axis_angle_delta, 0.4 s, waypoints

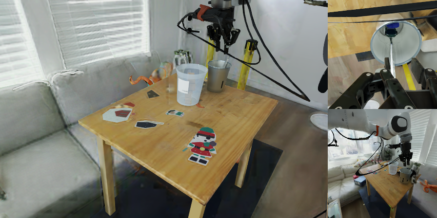R 610 -241 182, -3 -21 -98, 96 -27 3, 39. Camera 323 605 420, 48 -71 -52, -83 -56 0

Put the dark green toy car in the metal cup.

position: 0.0 -0.1 -0.1; rotation: 0.41 0.86 0.31 1.7; gripper: 3.8
